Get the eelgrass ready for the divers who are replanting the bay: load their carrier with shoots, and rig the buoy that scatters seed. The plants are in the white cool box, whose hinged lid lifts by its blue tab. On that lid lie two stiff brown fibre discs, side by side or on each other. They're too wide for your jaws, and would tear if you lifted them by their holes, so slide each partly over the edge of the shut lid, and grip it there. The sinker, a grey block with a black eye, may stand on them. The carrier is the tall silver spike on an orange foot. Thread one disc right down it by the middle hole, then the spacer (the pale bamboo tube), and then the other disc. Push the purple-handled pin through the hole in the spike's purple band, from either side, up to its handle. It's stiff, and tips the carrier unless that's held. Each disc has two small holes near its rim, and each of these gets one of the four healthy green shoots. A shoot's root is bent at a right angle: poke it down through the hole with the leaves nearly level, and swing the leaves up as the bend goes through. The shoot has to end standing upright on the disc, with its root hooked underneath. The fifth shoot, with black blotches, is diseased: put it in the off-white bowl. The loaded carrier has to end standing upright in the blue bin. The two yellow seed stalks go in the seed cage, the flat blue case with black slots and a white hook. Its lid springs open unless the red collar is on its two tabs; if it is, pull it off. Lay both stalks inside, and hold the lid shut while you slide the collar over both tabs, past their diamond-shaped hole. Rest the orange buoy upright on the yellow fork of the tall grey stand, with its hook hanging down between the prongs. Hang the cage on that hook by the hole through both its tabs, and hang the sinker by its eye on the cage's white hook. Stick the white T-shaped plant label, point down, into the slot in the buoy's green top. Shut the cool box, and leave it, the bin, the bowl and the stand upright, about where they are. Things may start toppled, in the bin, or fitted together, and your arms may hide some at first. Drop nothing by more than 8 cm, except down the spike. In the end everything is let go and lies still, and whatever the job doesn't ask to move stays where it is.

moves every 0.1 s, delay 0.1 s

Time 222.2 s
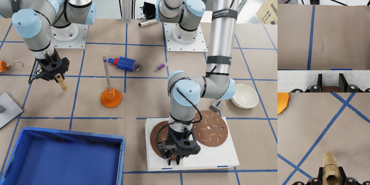C560 R422676364500600500421500439029 L543680275501587450400500497030

L499498524
L499498524
L499498519
L499499518
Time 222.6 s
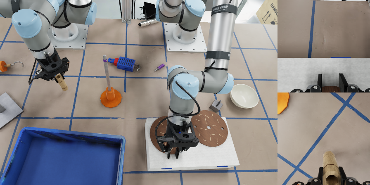C560 R422676364500600500421500439029 L543680281501587450400500497030

L499499517
L499499516
L499499512
L499498508
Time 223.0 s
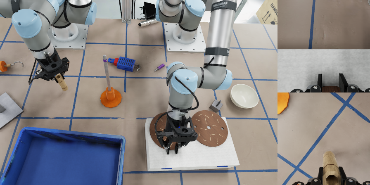C560 R422676364500600500421500439029 L543680285501587450400500497030

L500493504
L500487500
L500481498
L500477497
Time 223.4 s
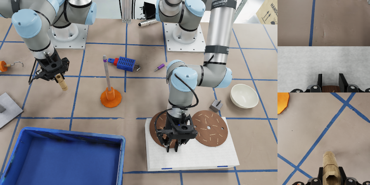C560 R422676364500600500421500439029 L543679286501587450400500497030

L500475496
L500474497
L500479497
L500485498
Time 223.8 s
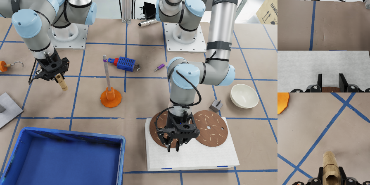C560 R422676364500600500421500439029 L543674286501587450400500497030

L500490499
L500494500
L500496500
L500497500
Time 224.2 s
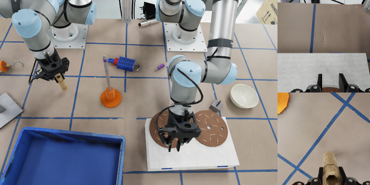C560 R422676364500600500421500439029 L543671285501587450400500497030

hold
hold
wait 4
R500494500 L500498505505504504500
R500488500 L500495510511508507500
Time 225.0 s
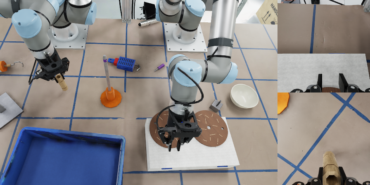C560 R422676364500600500421500439029 L542670285501587450400500497030

R500482500 L500492515515512512500
R500478500 L500490518518514515500
R500476500 L500488520518515519500
R501475500 L499487521518515521500
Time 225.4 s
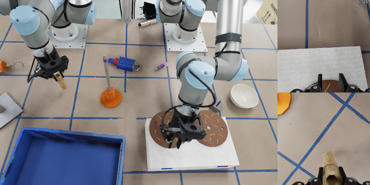C560 R422672364500600500421501439029 L542669288490591461400492505030

R501475500 L499487521517514523500
R501475500 L499487522515513525500
R502475500 L499487521513511527500
R502475500 L500487521512509528500
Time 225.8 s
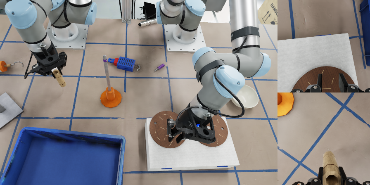C560 R422666364500600500421501439029 L542666293470592477405473514030

R503475500 L500487521510507529500
R503475499 L500487521509506530500
R503475499 L500487520507504531500
R504475499 L500487520505502532500
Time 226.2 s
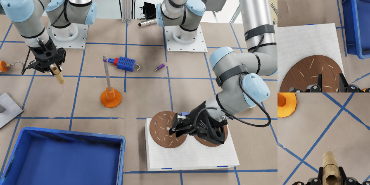C560 R423660364500600500421501439029 L542663299448584488415450517030

R504475499 L500489520503500532500
R505475499 L500490520502498532500
R505475499 L500490519500496532500
R505475499 L501490519499494532500
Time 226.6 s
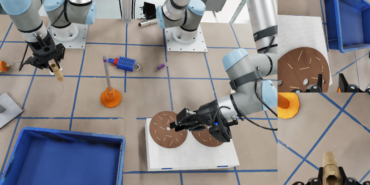C560 R424655364500600500421501439029 L542660304427568492432429515030

R506475499 L501490518497492532500
R506475499 L501491518497490531500
R507475499 L502491518496488530500
R507476499 L502492518495487529500
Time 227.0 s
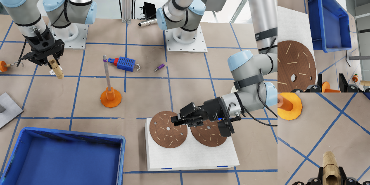C560 R425649363500600500421501439029 L542658308412547487452413513030

R507476499 L502492518494485528500
R508476499 L502493518494483527500
R508476499499501500490 L503494518494482526500
R509476499 L503494518494480525500
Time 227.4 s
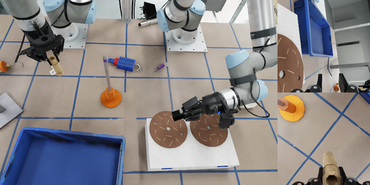C560 R427643363500600500421501439029 L542656313406524475472405512030

R509476498 L503495518494479524500
R509477498 L504495519494478523500
R510477498 L504496520494476522500
R510477498 L504497520495475520500
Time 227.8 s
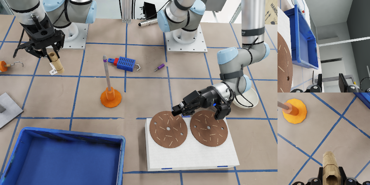C560 R429637363500600500421500439029 L542654317409503459490401514030

R511477498 L505500520497473518500
R511478498 L505502520498472517500
R511478498 L505504521500471514500
R511478498 L505506522501471512500
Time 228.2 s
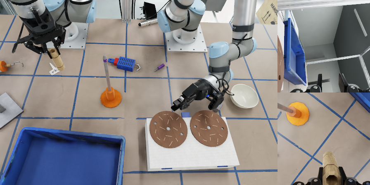C560 R431632362500600499421500439029 L543654322421487441503401517030

R511478498 L504508522503471509500
R511478498500501500490 L505509522505472507500
R511478498 L504511522507473505500
R511478498 L504513522508474502500
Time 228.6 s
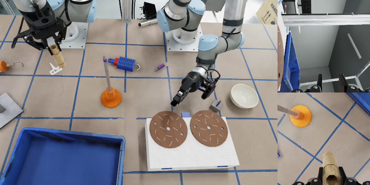C560 R434627362500600499421500439029 L544655327438482423508402516030

R511478498 L504514522510476500500
R511478498 L504516522511477498500
R511478498 L504517521513479495500
R511478498 L503518521514480493500
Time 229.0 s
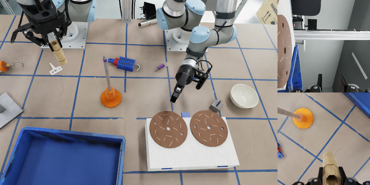C560 R436621361500600499420500440029 L545657332456488411506401511030

R511478498500501500490 L503514516511486494500
R511478497 L502510512508490495500
R511478497 L501507507505495497500
R511478497 L501504504502497499500
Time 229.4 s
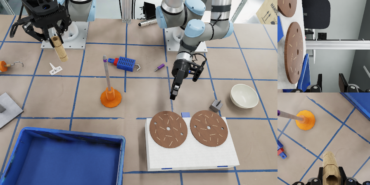C560 R439616361500600499420500440029 L546660335467498406500400502030

R508483498 L500503502
R508484498 L500502501
R507485499
R507486499
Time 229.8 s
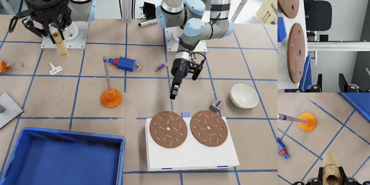C560 R441611360501600499420500440029 L546661336469499405500400501030

R507487499 L500502501
R506487499499501500490
R506488499
R505489499
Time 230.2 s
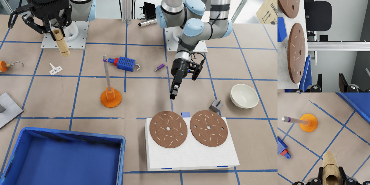C560 R443608360501600499420500440029 L546661336469499405500400501030

R505490499
R504491499
R504492499
R504493499
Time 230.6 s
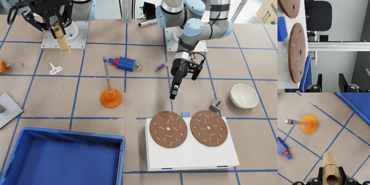C560 R444605360501600498419500441029 L546661336469499405500400501030

R504493499
R503494499
R503495499
R502495499
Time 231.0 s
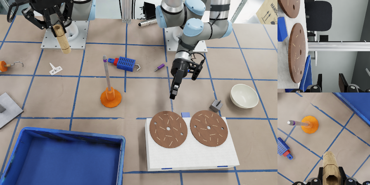C560 R445604360501600498419500441029 L546661336469499405500400501030

R502496499
R502496499
R502496499
R502496499
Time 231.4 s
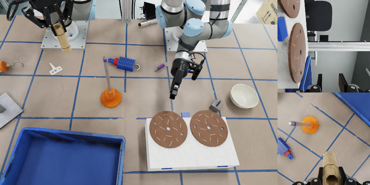C560 R445602360501600498419500441029 L546661336469499405500400501030

R502496499
R502497499
R502497499
R501497499
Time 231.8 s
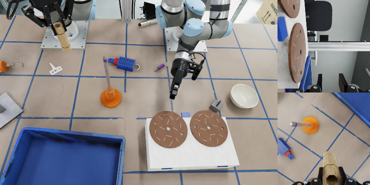C560 R446602359501600498419500441029 L546661336469499405500400501030

R501497499
R501496500
R502497500
R501498500
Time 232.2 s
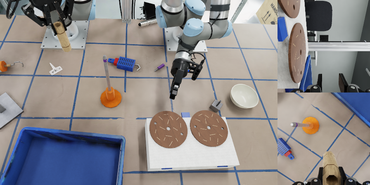C560 R446601359501600498419500441029 L546661336469499405500400501030

hold
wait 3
L500505499
L500511498
L499516497
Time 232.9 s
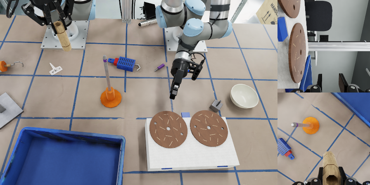C560 R446600359501600498419500441029 L546661336469499405500400501030

L499521497
L498523497
L498524497
L498524497
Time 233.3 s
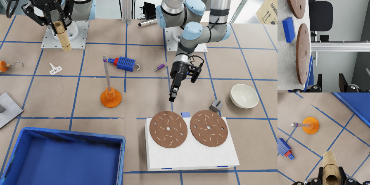C560 R446600359500600499419500441029 L546666335469499405500400501030

L498524497
L498524497
L498524497
L497524496
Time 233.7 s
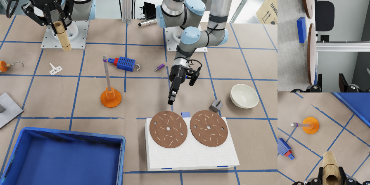C560 R446600359500600499419500441029 L545671334469499405500400501030

L497524495
L496522492
L496520489
L495515485
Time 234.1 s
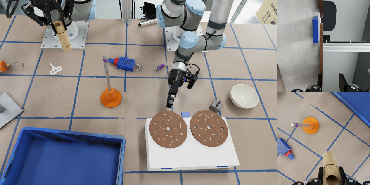C560 R446600359500600499419500441029 L545677333469499405500400501030

L494511483
L495507485
L494504485
L495502486
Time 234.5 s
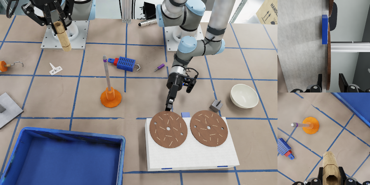C560 R446600359500600499419500441029 L544680329469499405500400501030

L495501489
L496501489
L496501489
L497501492
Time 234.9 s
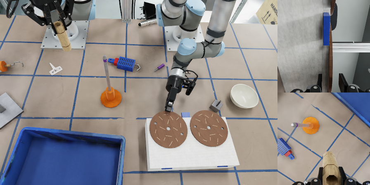C560 R446600359500600499419500441029 L543680326469499405500400501030

L497501494
L498501497501501500470
L499501498501501500470
L499501499501501500470
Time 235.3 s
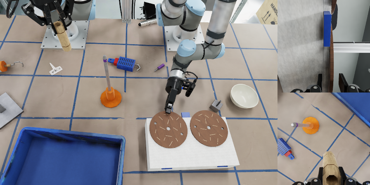C560 R446600359500600499419500441029 L542680325469499405500400501030

hold
L500499500500500500482
L500499500500500500494
L500499500500500500494
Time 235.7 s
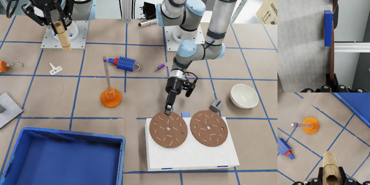C560 R446600359501600499419500441029 L542680324468500405500400500006

L500499500500500500494
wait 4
L500495500
L500490500
L500486501
L500482501
L500481501
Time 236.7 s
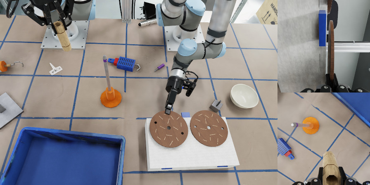C560 R446600359501600498419500441029 L542678324468500405500400500006

L500480500
L500485500
L500490500
L500494500
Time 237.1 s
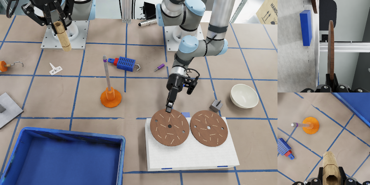C560 R446600359501600498419500441029 L542674325468500405500400500006

L500497500
hold
hold
hold
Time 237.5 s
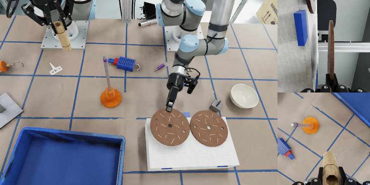C560 R446600359501600498419500441029 L542673325468500405500400500006

hold
L497497500
L489488501500504499494
L477474503500508499494
L463458508501514499494
L449441515501519499494
L438425525501523499494
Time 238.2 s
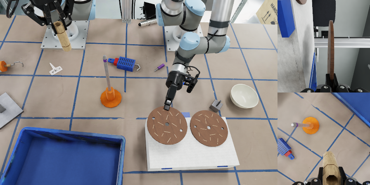C560 R446600359501600498419500441029 L537667325463500407499400500006

L431412538502526500494
L427404551502528500494
L443424544501522500494
L445424553501522500494
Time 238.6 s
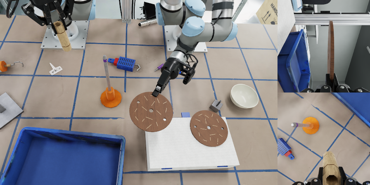C560 R446600359501600498419500441029 L522648332445502416499400499006

L449426559501521500494
L451427564501520500494
L456433563501519500494
L466448552501515500494
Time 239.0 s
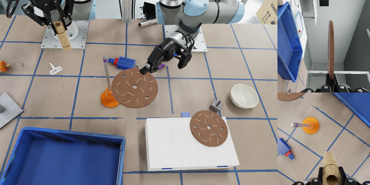C560 R446600359501600498419500441029 L510630346431502427498400498006

L477465536501510500494
L486480522500506500494
L492490512500503500494
L496495506
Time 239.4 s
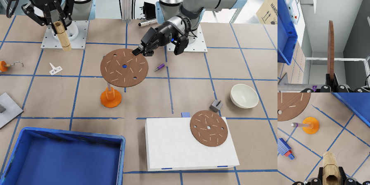C560 R446600359501600498419500441029 L504620356425503434498400498006

L498498503
L499499502
hold
hold
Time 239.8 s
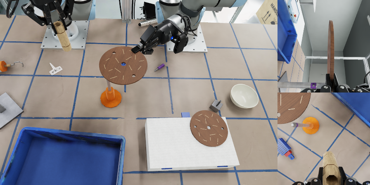C560 R446600359501600498419500441029 L503619357424503435498400498006

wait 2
L494501503
L490500507
L485500510
L483500512
L481500513
L480501514
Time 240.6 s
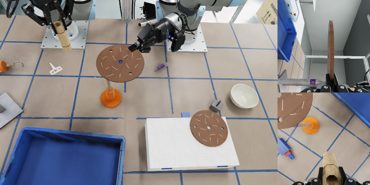C560 R446600359501600498419500441029 L500619359424503435498400498006

L480501514
L480501515
L480500515
L480500515
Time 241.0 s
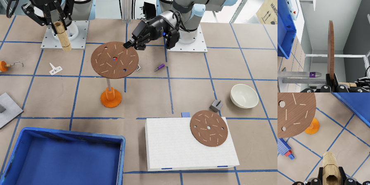C560 R446600359501600498419500441029 L495619362424503435498400498006

L480500514
L480500514
L480501514
L480502514
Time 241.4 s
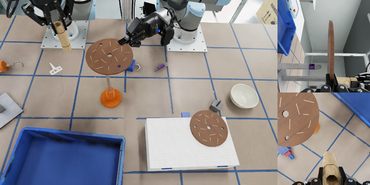C560 R446600359501600498419500441029 L491619366424503435498400498006

L484507511
L488511508
L493515505
L496517503
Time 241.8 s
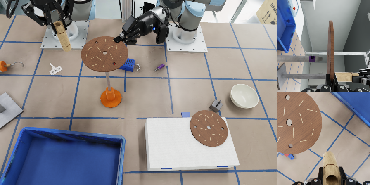C560 R446600359501600498419500441029 L487620369424503435498400498006

L498517501
L499517501
L500518500
L500519500
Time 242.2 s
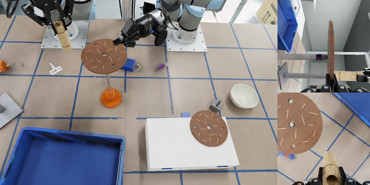C560 R446600359501600498419500441029 L486623369424503435498400498006

L500521500
L500523500
L500524500
L500525500
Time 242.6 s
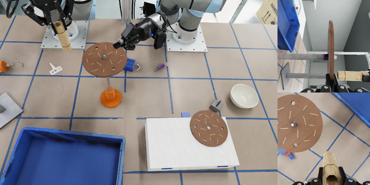C560 R446600359501600498419500441029 L486628369424503435498400498006

L500525500
L500525500
L500526500
L500526500
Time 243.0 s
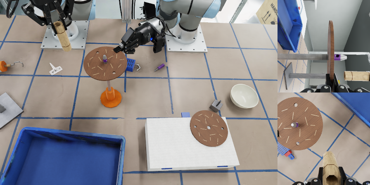C560 R446600359501600498419500441029 L486634369424503435498400498006

L500526500
L500526500
L500526500
L500526500
